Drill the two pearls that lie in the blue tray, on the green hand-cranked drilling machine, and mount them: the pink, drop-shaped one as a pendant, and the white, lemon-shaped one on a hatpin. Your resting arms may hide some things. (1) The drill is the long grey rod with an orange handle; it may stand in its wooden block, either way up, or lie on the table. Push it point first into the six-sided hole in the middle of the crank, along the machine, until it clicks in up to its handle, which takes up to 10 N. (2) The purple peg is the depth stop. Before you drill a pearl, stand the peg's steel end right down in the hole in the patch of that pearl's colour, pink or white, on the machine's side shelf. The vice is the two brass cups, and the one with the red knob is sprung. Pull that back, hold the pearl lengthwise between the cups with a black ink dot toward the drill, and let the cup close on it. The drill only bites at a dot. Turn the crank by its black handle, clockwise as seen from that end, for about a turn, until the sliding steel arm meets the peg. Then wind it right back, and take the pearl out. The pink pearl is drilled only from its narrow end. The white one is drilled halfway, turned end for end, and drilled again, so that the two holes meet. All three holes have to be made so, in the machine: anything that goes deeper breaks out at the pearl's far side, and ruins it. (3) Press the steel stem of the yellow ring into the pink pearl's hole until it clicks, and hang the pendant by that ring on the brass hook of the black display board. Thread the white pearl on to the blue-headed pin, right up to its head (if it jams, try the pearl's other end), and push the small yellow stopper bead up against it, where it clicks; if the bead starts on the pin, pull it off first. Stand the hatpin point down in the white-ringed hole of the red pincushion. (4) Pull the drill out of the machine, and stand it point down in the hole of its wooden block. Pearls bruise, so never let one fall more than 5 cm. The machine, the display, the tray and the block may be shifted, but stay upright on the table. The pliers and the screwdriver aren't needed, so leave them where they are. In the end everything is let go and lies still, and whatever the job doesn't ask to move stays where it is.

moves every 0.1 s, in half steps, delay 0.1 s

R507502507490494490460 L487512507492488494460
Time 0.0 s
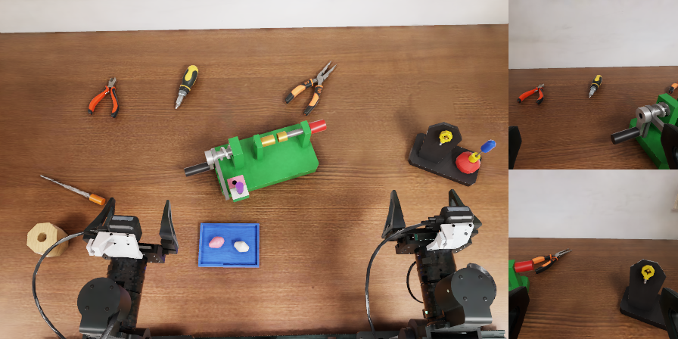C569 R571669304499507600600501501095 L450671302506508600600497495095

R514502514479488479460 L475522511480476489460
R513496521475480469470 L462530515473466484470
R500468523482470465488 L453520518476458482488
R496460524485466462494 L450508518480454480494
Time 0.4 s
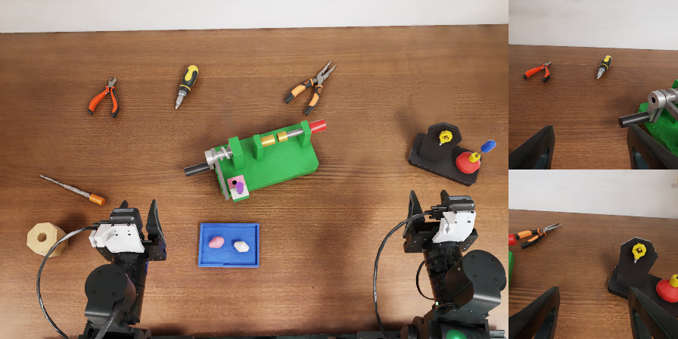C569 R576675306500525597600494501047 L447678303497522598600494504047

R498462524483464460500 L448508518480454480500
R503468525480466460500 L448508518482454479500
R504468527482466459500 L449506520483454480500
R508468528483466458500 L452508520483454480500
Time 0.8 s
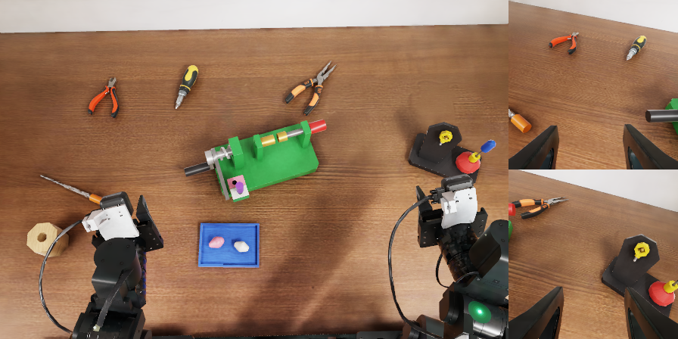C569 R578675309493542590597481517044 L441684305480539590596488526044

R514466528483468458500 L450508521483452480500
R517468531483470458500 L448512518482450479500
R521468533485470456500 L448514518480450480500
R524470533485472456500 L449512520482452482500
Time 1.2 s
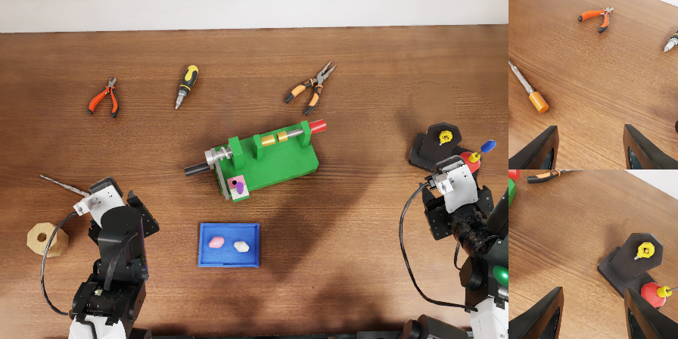C569 R579675312488559580589471535044 L435689308467555577587487547044

R528474531482474456500 L450512521485452482500
R532472533483476455500 L453512521485452482500
R532474535480474455500 L453514521483454483500
R530478535480474455500 L455514522483454483500
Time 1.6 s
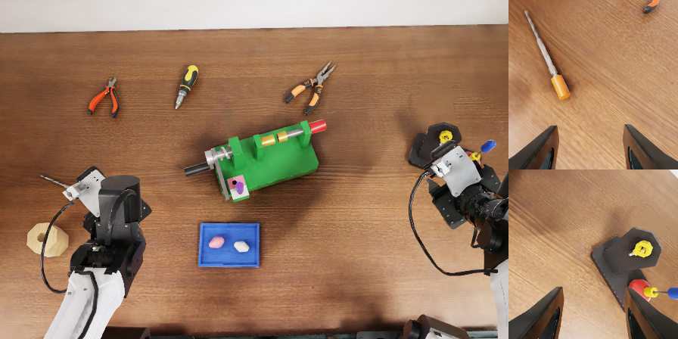C569 R583675316490573567578464551044 L429695310457570557573490567044

R531478537480474455500 L455518522483454486500
R531480534479474456500 L457520522483454486500
R534480534478476455500 L457524520483454486500
R534480534478476455500 L459536521484456487500
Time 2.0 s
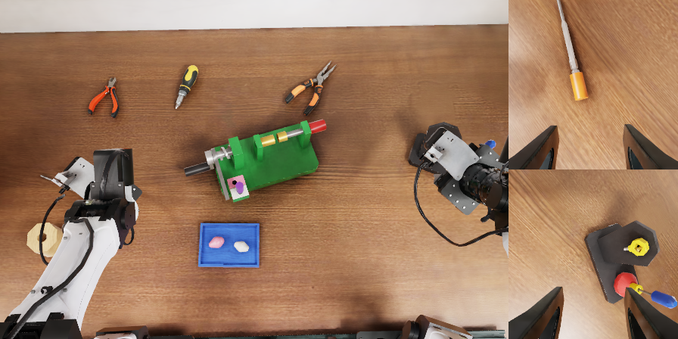C569 R586676319496584553564461566044 L423700312454581535557496582044

R534480534478476455500 L463548520487460487500
R537482534478476457500 L476536513494474491500
R537484534478476457500 L487516507499484496500
R537484534475476457500 L491498508504490499500
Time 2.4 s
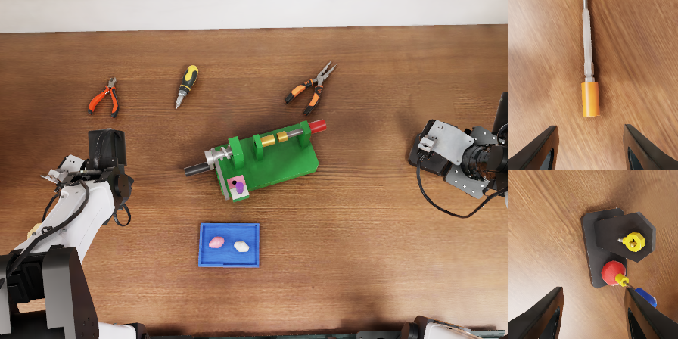C569 R590676323507592539548463579044 L418707313454586520542501591044

R534484534475476457500 L491498508503494500500
R535484535475476457500 L493500507
R535484533475476457500 L494500506
R535486533475476457500 L494498506
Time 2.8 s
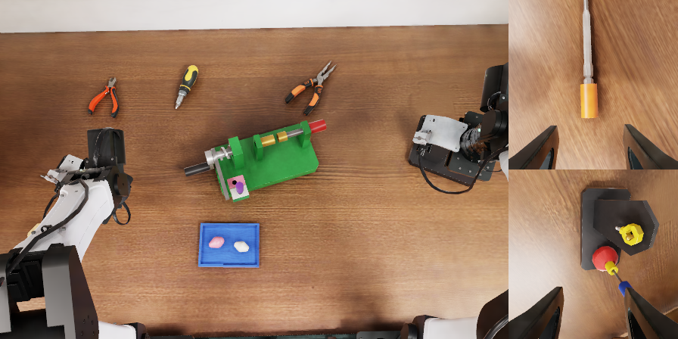C569 R593677326519595524533470590044 L418707314454587520540500591044

R535486533475476457500 L494498503
R537488531472476457500
R537488531472476457500
R537490531472476457500
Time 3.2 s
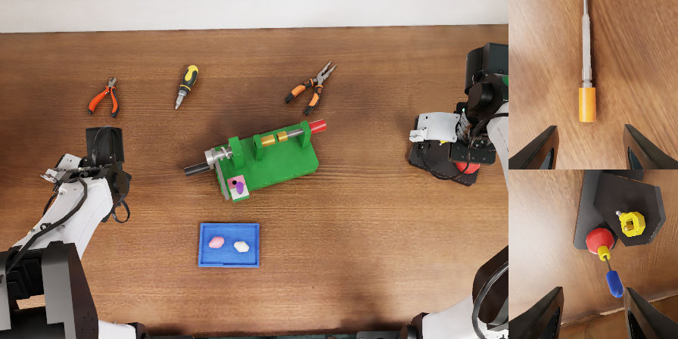C569 R598678329534593512518481597044 L417707314454586520539500592044

R535490530472474457500
R528488526480480469500
R525490520487486476500
R521492516493488482500
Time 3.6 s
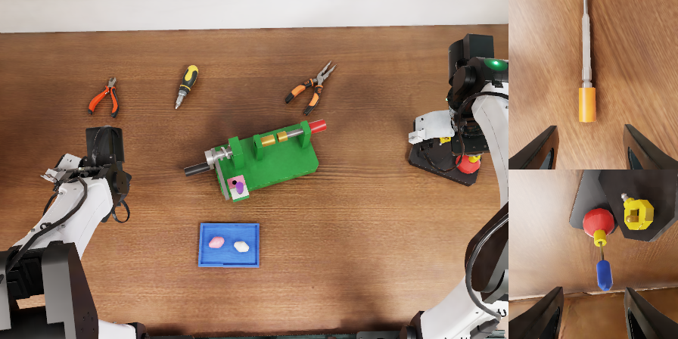C569 R602679332547588503506493600044 L417707314454586520539500592044

R520498514493490484500
R518504513492490486500
R518508516492492486500
R520508514492492486500
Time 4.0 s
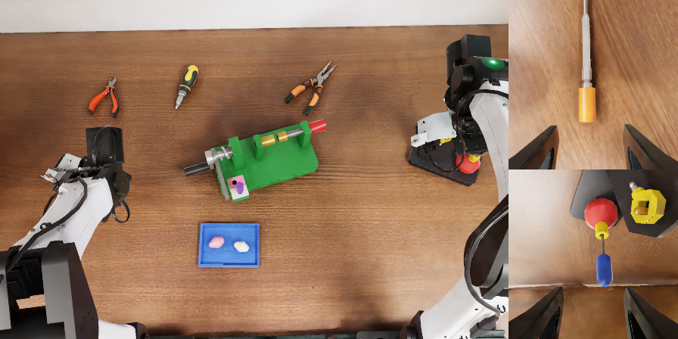C569 R604680332552586501502497600044 L417707314454586520539500592044

R518506513494492489500
R513500513496494490500
R510500507497496492500
R508500506497496494500
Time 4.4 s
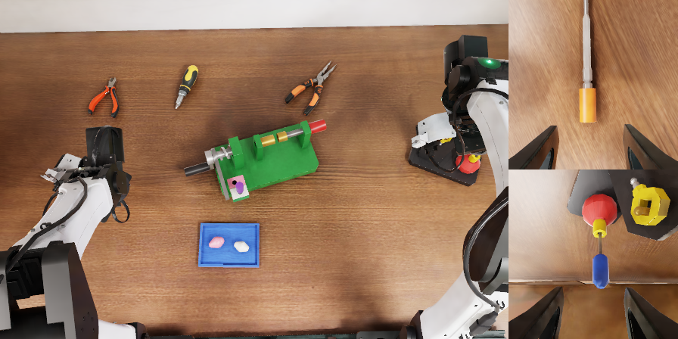C569 R605681333554584501500499600044 L417707314454586520539500592044

R508500506497498494500
R507500507497498494500
R507500507497498494500
R506498506
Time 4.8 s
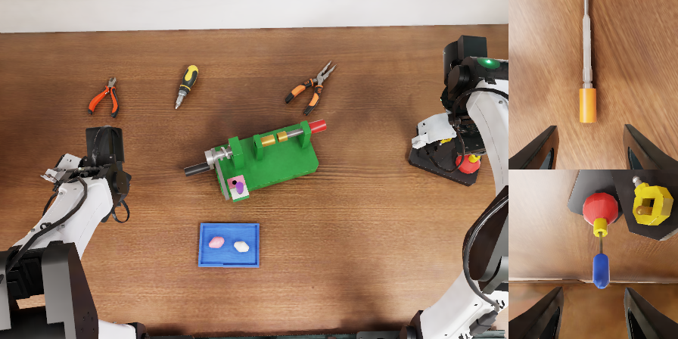C569 R605681333555583500500500600044 L417707314454586520539500592044

R504494507
R503492506
R501494507
R500498506
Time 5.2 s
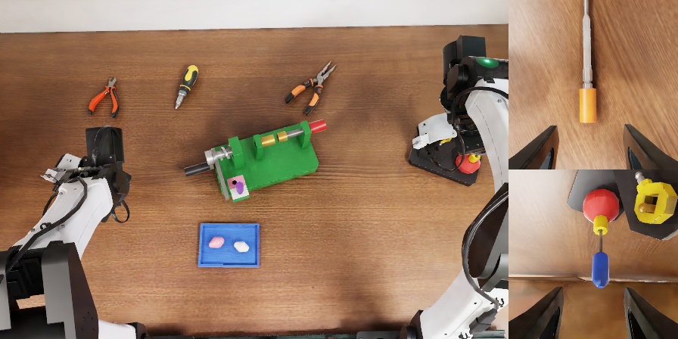C569 R606681333556583500499501600044 L417707314454586520539500592044

R500498503
hold
hold
R511512503501498501500 L490518501
R524522504503496500500 L480534503
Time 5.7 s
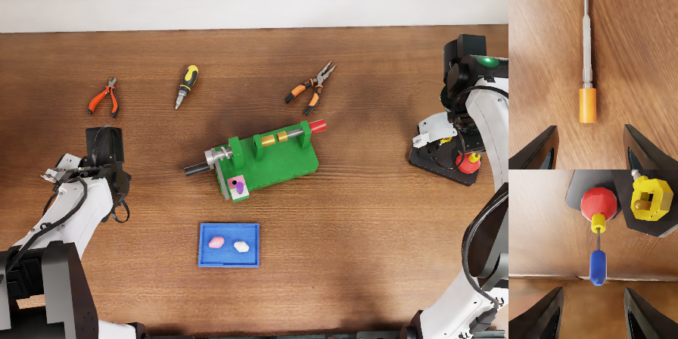C569 R606681334557582501499500600044 L417707314453586520539500592044

R520522497 L483532500
R524534482492496503500 L493534490
R524534485493496501500 L500536489
R521534485494496503500 L501536487494502497500
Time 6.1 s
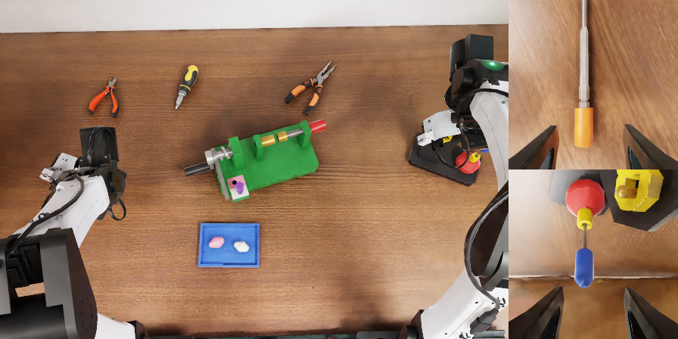C569 R610683337558582505497496600044 L414710317452585521538498593044

R516534482493496504500 L501534484494502497500
R511534483493498504500 L503528486
R507532484493498504500 L504526487
R504532484493498504500 L506524486
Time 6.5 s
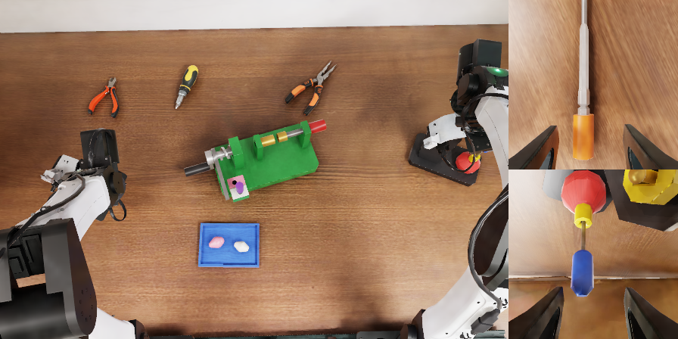C569 R613685337558581506496496600044 L413713317452585521537499593044

R504534484491500506500 L504522487
R506536483491500506500 L504522487
R504534484494500506500 L506522486
R501532484494500506500 L507520484
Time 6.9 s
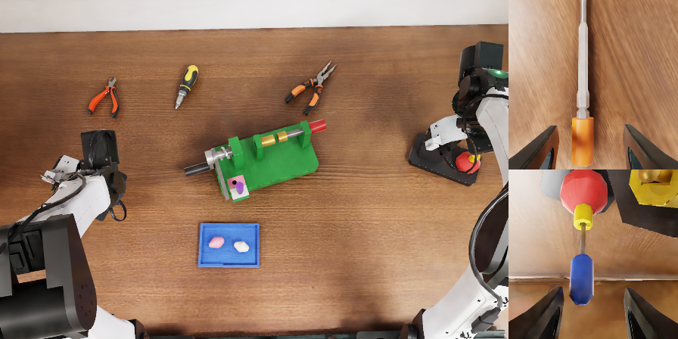C569 R615687337559581505495497600044 L412714317452585520537499593044

R500530483494500506500 L507516484
R499528484494500506500 L506514486
R497526483494500506500 L507514487
R497526483494500506500 L507512490
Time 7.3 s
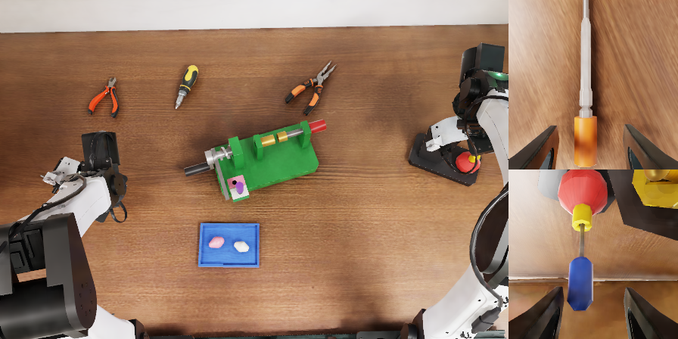C569 R616688337559581506495497600044 L413715316452586520538500593044

R497524483494500506500 L504508496
R497524483494500506500 L504504499
R496518487496500507500
R496510496
